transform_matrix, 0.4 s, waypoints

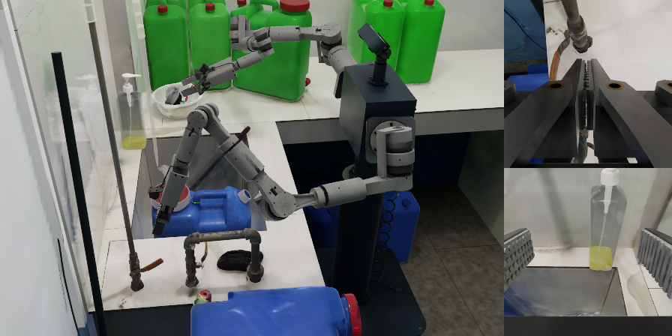R 593 -193 248, 93 0 -37, 0 -100 0, 78. L 662 473 176, 37 8 -93, -6 -99 -11, 1. Camera 533 1560 1096, -9 -82 -56, -99 11 0
right matrix: 0.372 0.005 0.928 0.593 0.004 -1.000 0.004 -0.193 0.928 0.002 -0.372 0.248; gripper: 0.078
left matrix: 0.928 -0.062 0.367 0.662 -0.098 -0.992 0.079 0.473 0.359 -0.109 -0.927 0.176; gripper: 0.001

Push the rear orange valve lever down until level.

right matrix: 0.364 -0.001 0.931 0.595 0.003 -1.000 -0.002 -0.192 0.931 0.004 -0.364 0.250; gripper: 0.081
left matrix: 0.957 0.019 0.290 0.650 -0.012 -0.994 0.105 0.527 0.290 -0.104 -0.951 0.158
